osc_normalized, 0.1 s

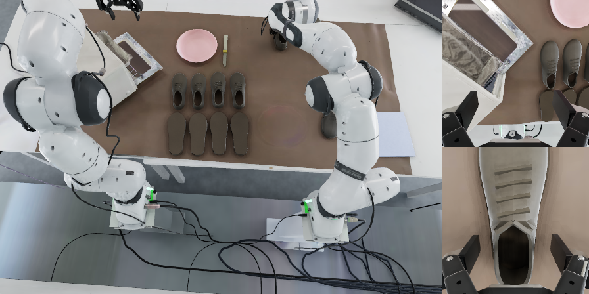R 776 -220 39, 13 1 -99, 9 -100 0, 81. L 555 409 332, -8 -3 -100, 0 -100 3, 88. Camera -180 20 1085, 33 2 -94, 6 -100 0

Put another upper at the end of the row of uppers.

[0.000, 0.000, 0.000, 0.000, 0.000, 0.000, -0.85, 0.000, 0.000, 0.000, 0.000, 0.000, 0.000, -1.00]
